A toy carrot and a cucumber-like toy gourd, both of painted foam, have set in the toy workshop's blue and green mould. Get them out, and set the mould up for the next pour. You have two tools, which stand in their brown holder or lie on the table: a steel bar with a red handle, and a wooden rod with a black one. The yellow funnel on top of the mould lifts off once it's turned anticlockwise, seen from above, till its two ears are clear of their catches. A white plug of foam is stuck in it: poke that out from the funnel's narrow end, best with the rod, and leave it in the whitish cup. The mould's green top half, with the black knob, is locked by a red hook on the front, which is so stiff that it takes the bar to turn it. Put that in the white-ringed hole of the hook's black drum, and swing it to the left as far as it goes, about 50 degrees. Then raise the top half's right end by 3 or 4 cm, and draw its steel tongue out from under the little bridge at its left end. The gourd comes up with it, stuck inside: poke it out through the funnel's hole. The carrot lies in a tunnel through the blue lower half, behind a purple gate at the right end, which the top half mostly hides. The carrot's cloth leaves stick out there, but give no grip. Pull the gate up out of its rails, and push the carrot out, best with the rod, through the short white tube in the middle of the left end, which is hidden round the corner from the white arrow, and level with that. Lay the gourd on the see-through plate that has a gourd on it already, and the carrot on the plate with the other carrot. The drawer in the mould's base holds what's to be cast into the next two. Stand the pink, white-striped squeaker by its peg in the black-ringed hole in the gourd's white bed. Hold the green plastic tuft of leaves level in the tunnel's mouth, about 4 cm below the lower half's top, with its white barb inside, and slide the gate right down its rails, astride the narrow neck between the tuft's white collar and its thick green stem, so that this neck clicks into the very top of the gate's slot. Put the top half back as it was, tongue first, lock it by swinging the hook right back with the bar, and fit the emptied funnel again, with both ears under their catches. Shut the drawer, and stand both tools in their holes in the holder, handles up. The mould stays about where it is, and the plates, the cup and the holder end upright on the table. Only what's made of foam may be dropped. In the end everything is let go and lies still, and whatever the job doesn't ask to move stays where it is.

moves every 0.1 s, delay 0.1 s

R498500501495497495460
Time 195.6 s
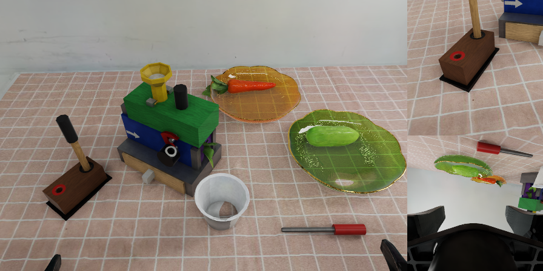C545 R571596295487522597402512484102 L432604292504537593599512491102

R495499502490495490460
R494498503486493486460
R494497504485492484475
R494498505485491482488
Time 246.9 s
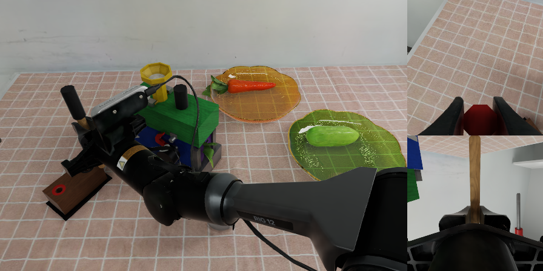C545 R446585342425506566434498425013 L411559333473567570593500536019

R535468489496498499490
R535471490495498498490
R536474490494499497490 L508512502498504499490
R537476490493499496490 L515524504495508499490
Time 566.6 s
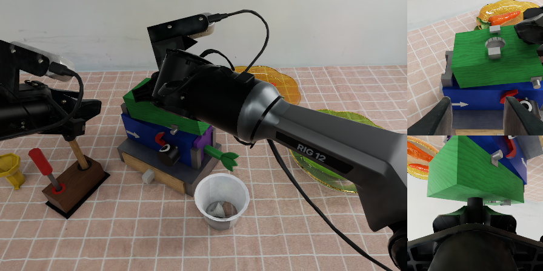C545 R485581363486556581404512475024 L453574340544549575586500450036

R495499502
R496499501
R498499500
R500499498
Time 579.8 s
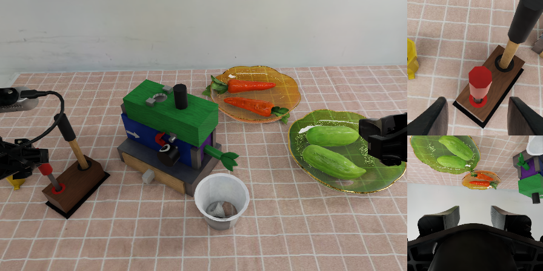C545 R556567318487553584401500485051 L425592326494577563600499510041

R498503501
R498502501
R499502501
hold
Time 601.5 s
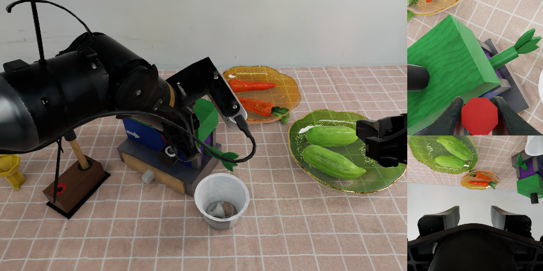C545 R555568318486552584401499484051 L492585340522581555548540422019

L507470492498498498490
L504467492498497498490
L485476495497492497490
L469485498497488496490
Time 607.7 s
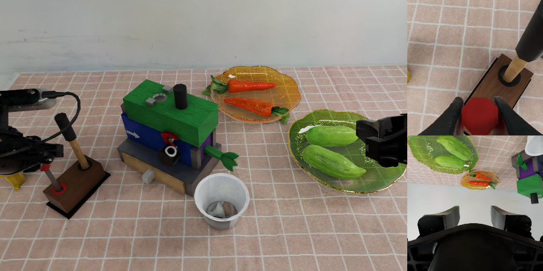C545 R555568318486552584401499484051 L425599334494579561600500510019

L502509499502500500490
L502508500503501501490
L502506500
L502503500
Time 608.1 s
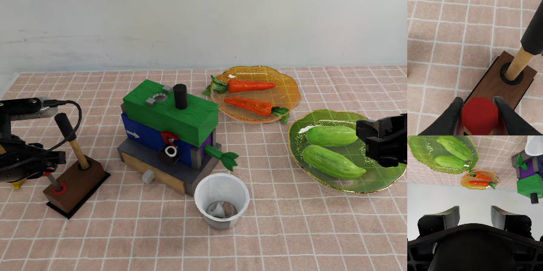C545 R555568318486552584401499484051 L424602334494577563599499511019

L503502499
L502502499
L502502499
L502502499
L502502499
L502502499
L502502499
L502502499
L502502499
L502502499
L502502499
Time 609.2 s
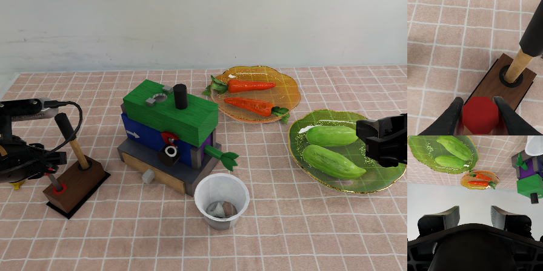C545 R555568318486552584401499484051 L425602334494577564599499510019

L501502499
L501502499
L501502498
L501502499499501500522
L501502498499500500522
L501502499499501500516
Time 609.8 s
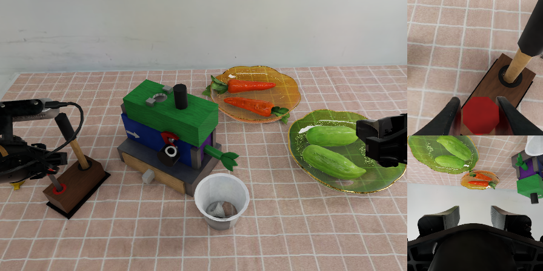C545 R555568318486552584401499484051 L425602334494577564600500510031

L501501499
hold
hold
hold
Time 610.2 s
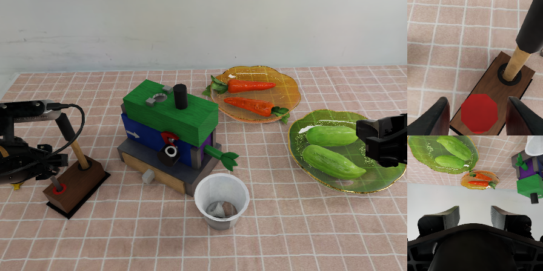C545 R555568318486552584401499484051 L425602334494577564600500509039

L500488492
L500475485
L501465478499499500536
L501461475500499500536
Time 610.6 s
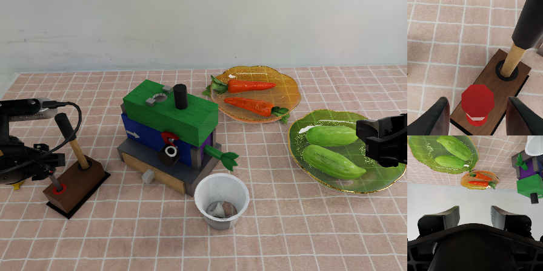C545 R555568318486552584401499484051 L426599331495577564600500509047

L494467469501497501521
L488474464501495503500
L485480464502494503500
L473494474503489505500
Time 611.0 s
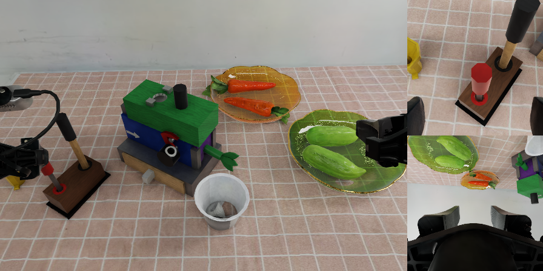C545 R555568318486552584401499484051 L425587322493575566599500511075

L462505485505486506500
L466507494505487506500
L466508502508489506500
L465510507511489506500
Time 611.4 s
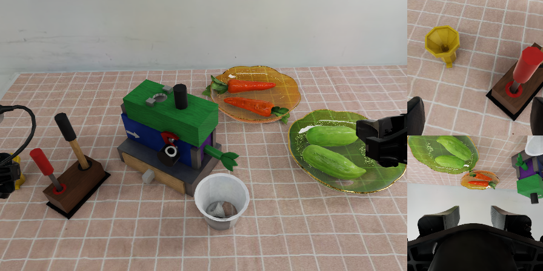C545 R555568318486552584401499484051 L415589317480571567597505524075

L464513509511490506500
L472521514511495503500
L481529518511499500500
L486532519511502498500
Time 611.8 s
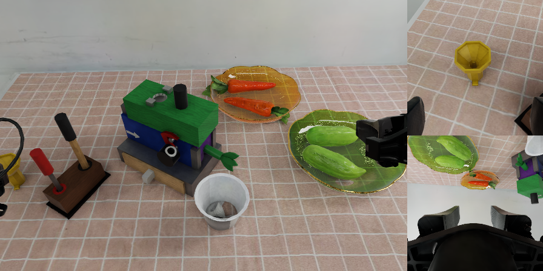C545 R555568318486552584401499484051 L405595320471561573594506533075

L487529524509501497500
L488523527507501497500
L489517527505501499500
L489514523504500499500
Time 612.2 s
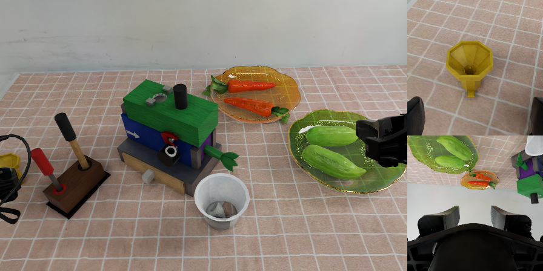C545 R555568318486552584401499484051 L402607327474557578595500532075

L488509520503499500500
L488504517503499501500
L489502514
L490502511
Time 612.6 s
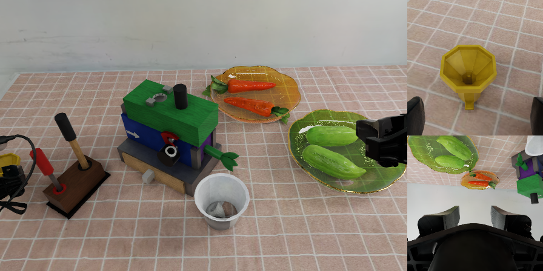C545 R555568318486552584401499484051 L400611333475556579595499531075

L491501510
L492501509501498501500
L492501509
L492501509
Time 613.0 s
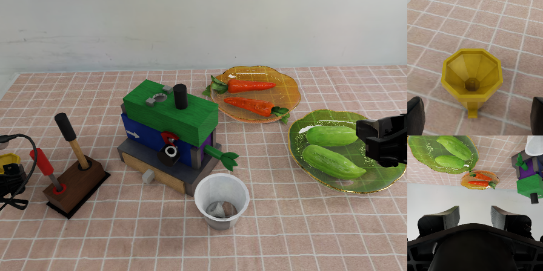C545 R555568318486552584401499484051 L398613335474556579595499532075

L494500508
L496498506
L497496504
L497496504
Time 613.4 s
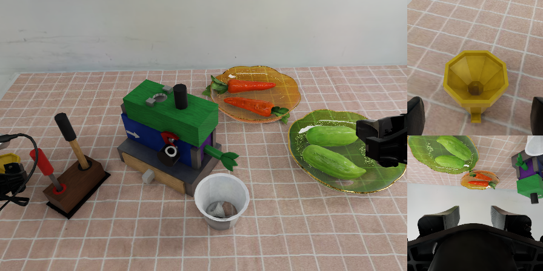C545 R555568318486552584401499484051 L397614336473556579595500532075

L497496504
L497496503
L497497503
L497497503
L498497503
L498497503
L497497503
L497497503
L497497503
L498497503
L498497503
L495501510
L492505515502499500500
L493504514
L493503514
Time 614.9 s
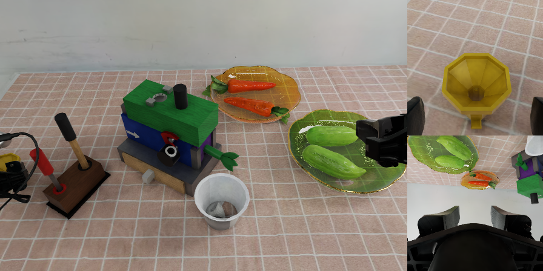C545 R555568318486552584401499484051 L396616339473555579595499533075

L493502514
L493502514
L495501510
L496500509
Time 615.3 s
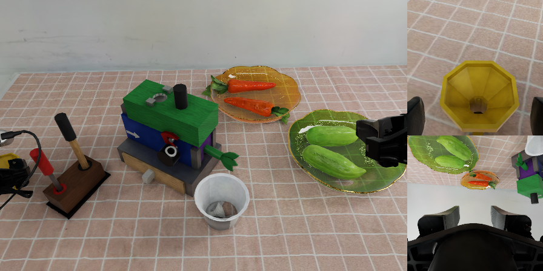C545 R555568318486552584401499484051 L394618342473555579594499533075

L496500509
L496501511
L496501511
L496501511
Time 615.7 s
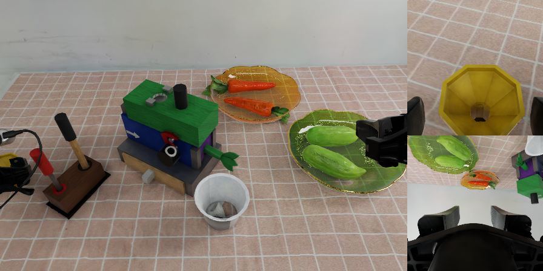C545 R555568318486552584401499484051 L393620344473555579594499533075

L498499509
L499498506
L499497504
L499496504
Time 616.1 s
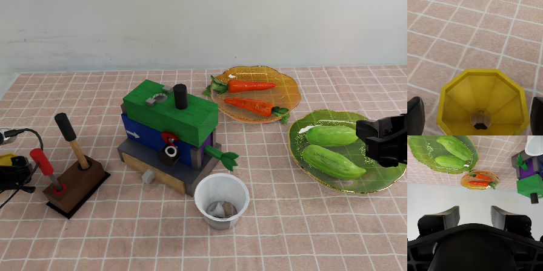C545 R555568318486552584401499484051 L392620346473555579594499533075

L499497504
L499497504
L499497504
L499497504
L499497504
L500497503
L500498502
hold
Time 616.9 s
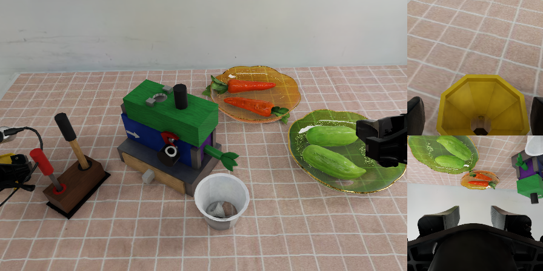C545 R555568318486552584401499484051 L392620346473554579594499533075

hold
L500500500500500501460
L500500500500500501460
L500500500500500500460
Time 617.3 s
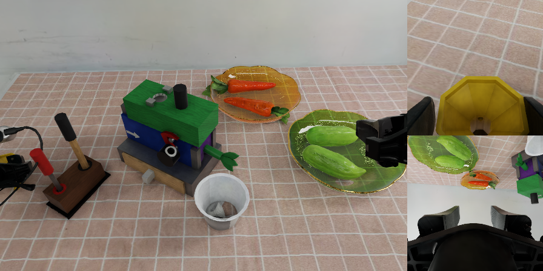C545 R555568318486552584401499484051 L392620347472554579594499533058

L501500500500500500460
L500500500500500500460
L501500500500500500460
hold
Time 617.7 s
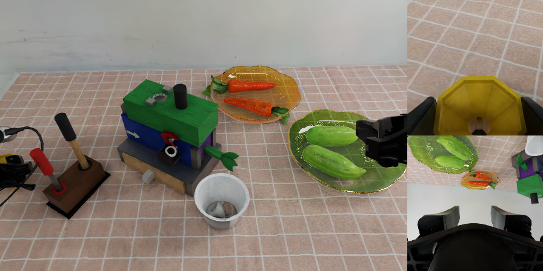C545 R555568318486552584401499484051 L392620347472554579594500533056

hold
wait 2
L499487499
L497474499
L493459500499498501490
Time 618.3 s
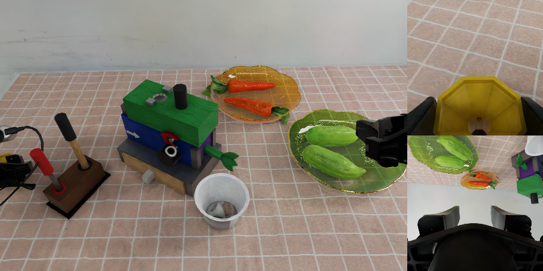C545 R555568318486552584401499484051 L392618347472554579594499533056

L490451501499497502490
L487444498498495503490
L488440496497494502490
L496437493496497501490
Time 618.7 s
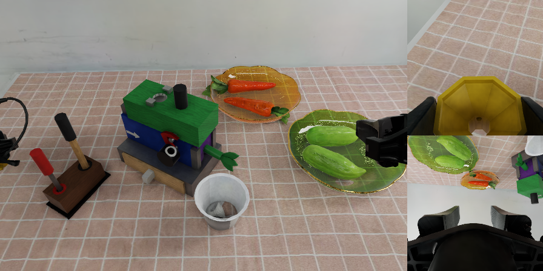C545 R555568318486552584401499484051 L390602348469553579593502536056

L505437491497499499490
L519441492497504496490
L531445495497508495490
L543453503495512495490
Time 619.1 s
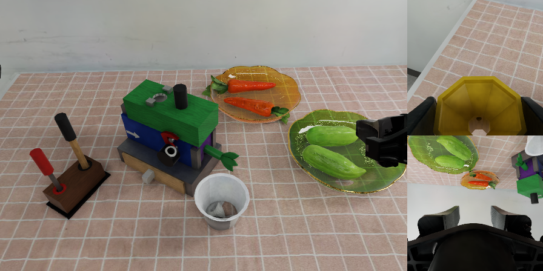C545 R555568318486552584401499484051 L391581347468555577593502536056

L550459508494513495490
L547471512493511496490
L542480513493508497490
L536488514492506499490
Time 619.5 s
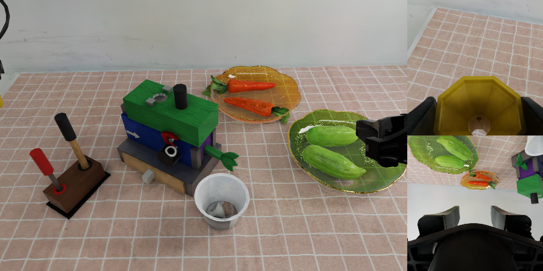C545 R555568318486552584401499484051 L407567352483559579597498523056

L534492515492505500490
L534492515492503501490
L534492514492502501490
L534491512493500502490
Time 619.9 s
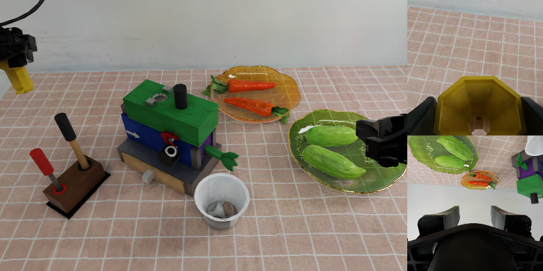C545 R555568318486552584401499484051 L420563358489565575599499516056

L534491511494498502490
L533490510495497503490
L533493509496495503490
L534497507497493503490
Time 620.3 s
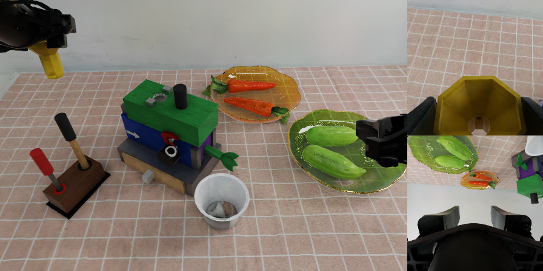C545 R555568318486552584401499484051 L434559363488569572599502514056

L533500506497491502490
L532505504499489502490
L531510503501488502490
L530512503503488502490
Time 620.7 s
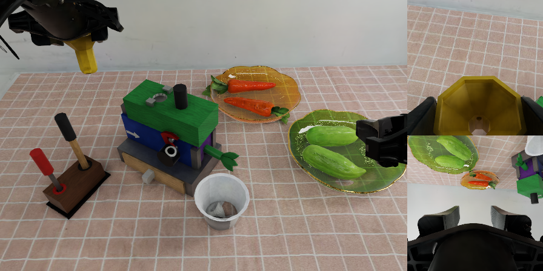C545 R555568318486552584401499484051 L448560366483570569598504521056

L531512502505488502490
L530511501506489502490
L528509500507490502490
L517505499506492502490
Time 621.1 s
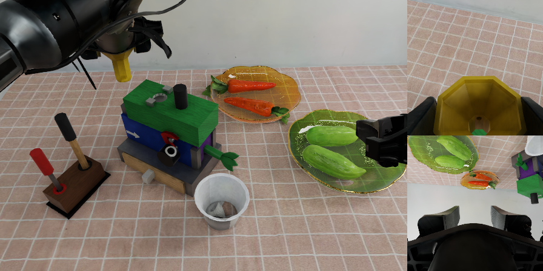C545 R555568318486552584401499484051 L462566367475566571595504530056

L512502499506493501490
L510500498506494501490
L509501498505494502490
L508501497504495502490
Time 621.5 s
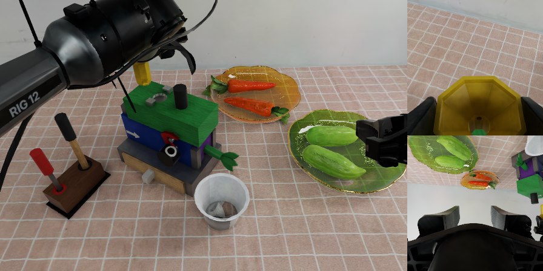C545 R555568318486552584401499484051 L469568367473562574594501534056

L504501498504495502490
L502499498504496502490
L500498498504496502490
L500500498503496502490
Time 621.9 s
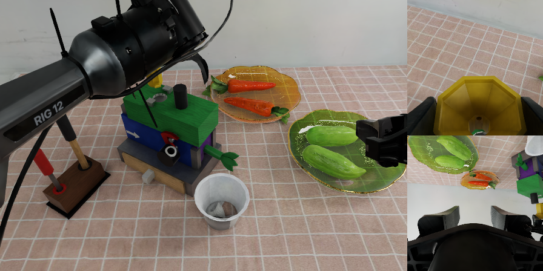C545 R555568318486552584401499484051 L474569367472559576594499535056

L500501498502496502490
L500501498502496503490
L497500498502496503490
L494497499502496503490
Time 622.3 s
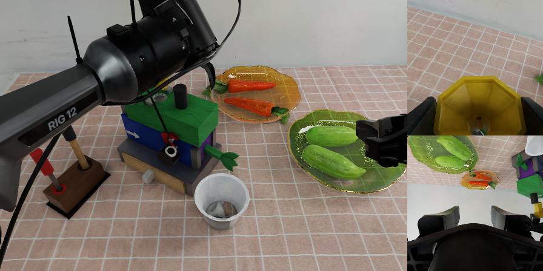C545 R555568318486552584401499484051 L477570367471558576593499536056

L492496499501497502490
L491496499501497502490
L491496499501497502490
L491496499501497502490
L492496499501497502490
L492496499501497502490
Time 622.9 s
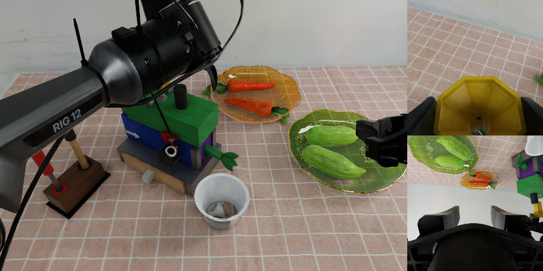C545 R555568318486552584401499484051 L477570367471557577593499536056

L492497499500497502490
L493497499500497502490
L493497499
L494497500
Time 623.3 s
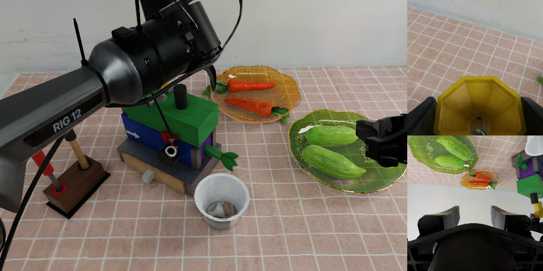C545 R555568318486552584401499484051 L476570366469557576593500537056

L495497500
L495497500
L495497499
L495497499
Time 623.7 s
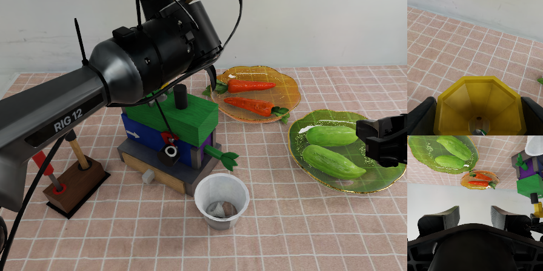C545 R555568318486552584401499484051 L476570366469557576593500538056

L495497500
L496497500
L496497500
L496497500
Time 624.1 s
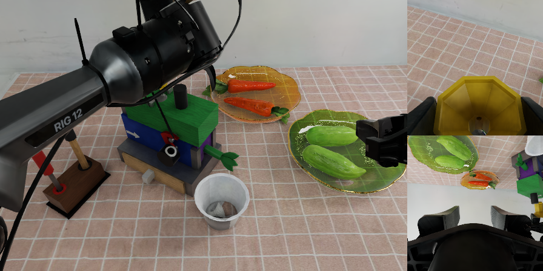C545 R555568318486552584401499484051 L476570366468557576592500538056

L496497500
L496497500
L496497500
L497497500
L497498500
L498498500
hold
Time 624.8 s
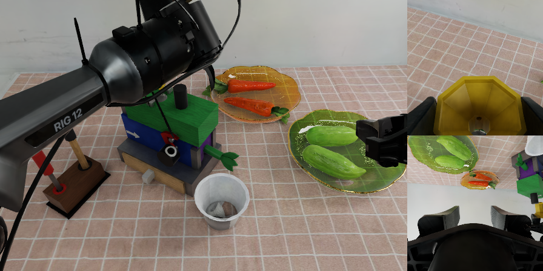C545 R555568318486552584401499484051 L475569366467556576592501539056

hold
L499503500501501500490
L499508499502502499490
L500510499502502499490
L502509500503503498490
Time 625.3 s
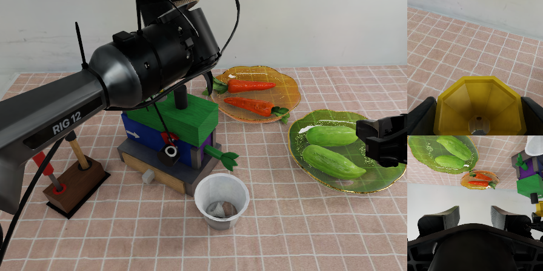C545 R555568318486552584401499484051 L475571366467556576592502539056

L502506500503503498490
L502505500503502498490
L502505500503502498490
L502505500503502498490
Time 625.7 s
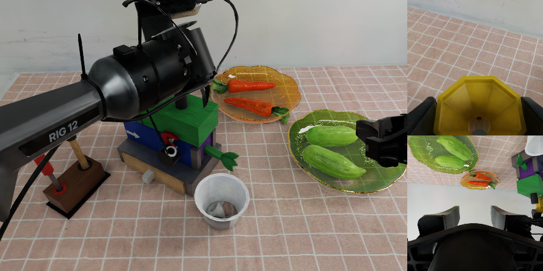C545 R555568318486552584401499484051 L474575366468555578593501537056

L502503500502502498490
L502500500502502498490
L502498500501502498490
L501498500
